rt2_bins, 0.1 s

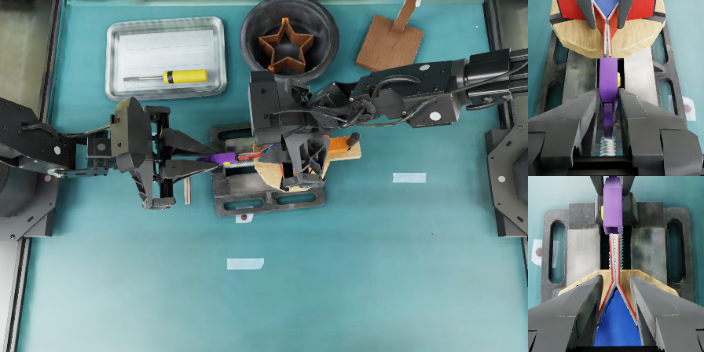R 37 13 96, -6 61 -79, 99 10 0, 18. L 25 97 89, 10 -89 -45, -99 -11 -1, 13. Camera -139 0 674, 23 2 -97, 0 -100 -2

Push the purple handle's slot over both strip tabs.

0 128 128 128 128 128 128 255 128 128 128 128 128 128 255
